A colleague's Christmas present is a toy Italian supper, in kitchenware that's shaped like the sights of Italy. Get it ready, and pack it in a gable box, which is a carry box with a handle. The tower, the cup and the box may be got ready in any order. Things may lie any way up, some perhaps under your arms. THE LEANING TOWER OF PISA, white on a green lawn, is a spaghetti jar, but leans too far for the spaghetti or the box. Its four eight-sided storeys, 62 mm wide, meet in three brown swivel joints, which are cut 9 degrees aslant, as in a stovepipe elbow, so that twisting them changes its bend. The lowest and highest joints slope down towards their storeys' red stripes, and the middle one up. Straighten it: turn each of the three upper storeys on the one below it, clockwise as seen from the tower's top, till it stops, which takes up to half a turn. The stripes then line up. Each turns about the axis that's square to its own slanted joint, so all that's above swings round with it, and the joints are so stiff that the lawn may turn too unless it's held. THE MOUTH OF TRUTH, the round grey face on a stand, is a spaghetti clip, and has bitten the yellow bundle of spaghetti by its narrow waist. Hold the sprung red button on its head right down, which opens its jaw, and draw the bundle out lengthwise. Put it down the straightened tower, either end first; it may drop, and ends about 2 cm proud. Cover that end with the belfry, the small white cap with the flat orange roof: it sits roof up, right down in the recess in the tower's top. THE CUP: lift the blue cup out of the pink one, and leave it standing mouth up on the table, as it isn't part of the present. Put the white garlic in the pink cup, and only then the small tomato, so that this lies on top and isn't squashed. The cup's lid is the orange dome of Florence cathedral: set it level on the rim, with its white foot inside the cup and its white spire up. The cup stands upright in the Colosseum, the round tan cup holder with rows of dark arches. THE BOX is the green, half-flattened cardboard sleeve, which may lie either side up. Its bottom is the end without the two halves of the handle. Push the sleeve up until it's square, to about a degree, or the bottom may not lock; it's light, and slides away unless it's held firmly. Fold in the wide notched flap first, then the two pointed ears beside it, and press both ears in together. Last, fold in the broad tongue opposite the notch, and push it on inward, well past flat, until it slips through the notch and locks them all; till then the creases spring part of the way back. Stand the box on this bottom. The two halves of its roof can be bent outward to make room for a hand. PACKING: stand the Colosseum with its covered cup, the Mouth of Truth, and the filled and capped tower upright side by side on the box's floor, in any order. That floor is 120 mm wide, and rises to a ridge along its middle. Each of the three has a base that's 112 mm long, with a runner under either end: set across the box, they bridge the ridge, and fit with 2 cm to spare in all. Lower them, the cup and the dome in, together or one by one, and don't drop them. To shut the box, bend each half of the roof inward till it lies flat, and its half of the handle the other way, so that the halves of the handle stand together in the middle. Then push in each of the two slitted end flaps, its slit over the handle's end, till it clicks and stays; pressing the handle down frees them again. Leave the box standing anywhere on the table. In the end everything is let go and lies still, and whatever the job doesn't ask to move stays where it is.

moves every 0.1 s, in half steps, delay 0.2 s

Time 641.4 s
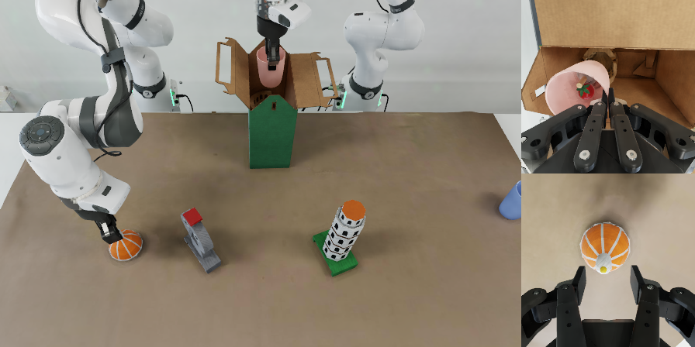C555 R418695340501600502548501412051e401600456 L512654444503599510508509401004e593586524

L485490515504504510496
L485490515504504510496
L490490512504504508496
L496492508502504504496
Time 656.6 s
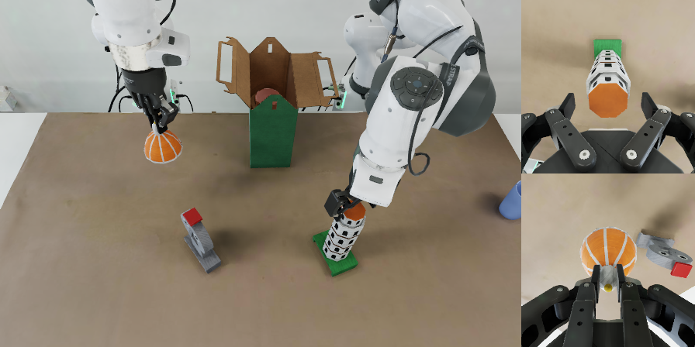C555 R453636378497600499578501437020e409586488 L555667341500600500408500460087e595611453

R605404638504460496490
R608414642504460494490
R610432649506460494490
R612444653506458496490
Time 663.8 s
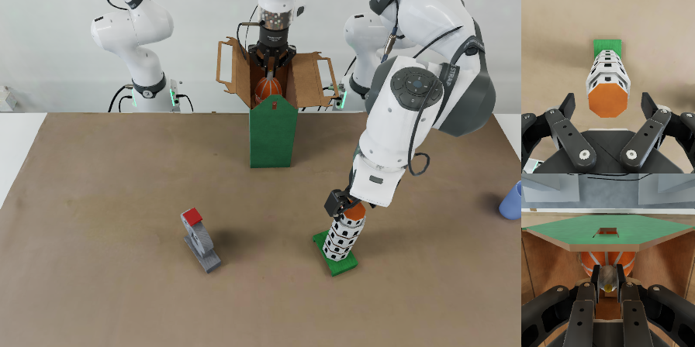C555 R511669456497600506600503504020e411584515 L555668341499600500408500460087e595611453

R500530500494500498490
R500526500494500498490
R500520500494500498490
R498518500494500498490
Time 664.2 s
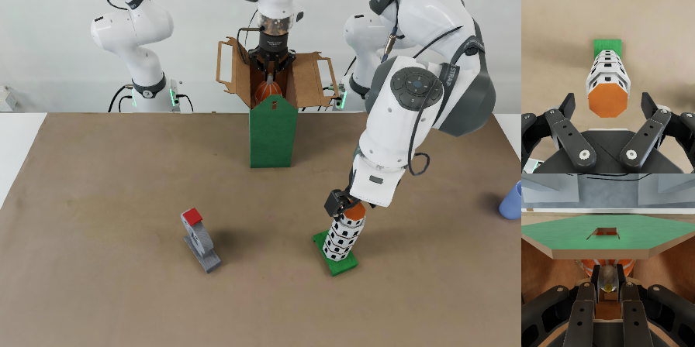C555 R511672455497600506600503504020e411584514 L555668341499600500408500460087e595611453

R498518502
R498518502
R496516504
R492516504
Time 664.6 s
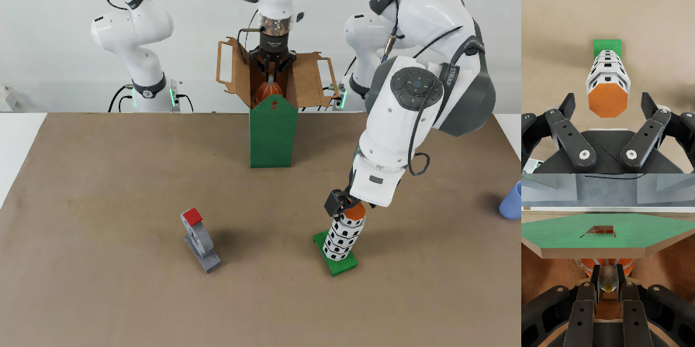C555 R512672455498600505600502504020e411584514 L555668341499600500408500460087e595611453

R492516504
R492514502
R500508498498500500490
R506500494500502502490
R506500494500502502515
R506500494500500500515
R506500494500500500515
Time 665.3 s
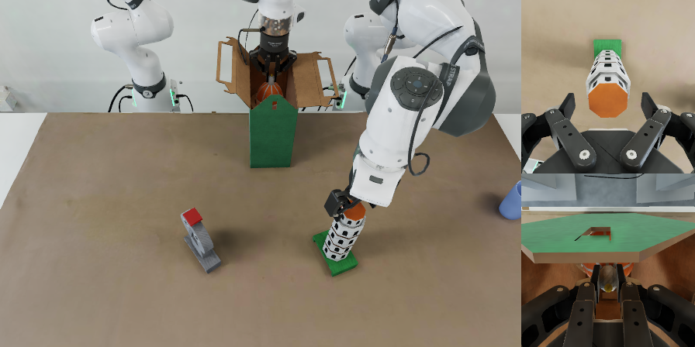C555 R512672455498600505600502503020e411584514 L555668341499600500408500460087e595611453

R506500494500500500507
R506498494
R506496494
R506496494
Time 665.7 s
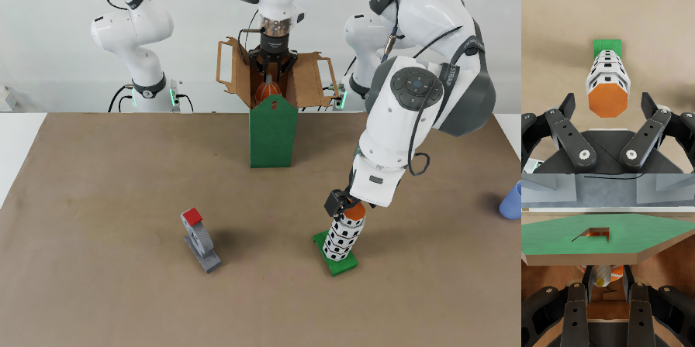C555 R512673455498600506600502503035e412584514 L555668341499600500408500460087e595611453

R506494494
R504496494
R502498496
hold
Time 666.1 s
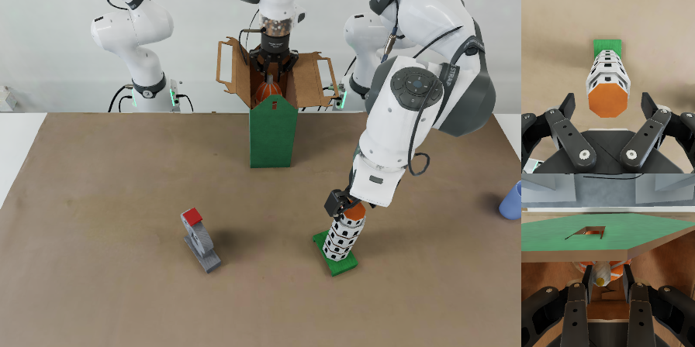C555 R513672455499600506600501503035e412584513 L555668341499600500408500460087e595611453

R498490498
R498482498
R498454498
R496428500
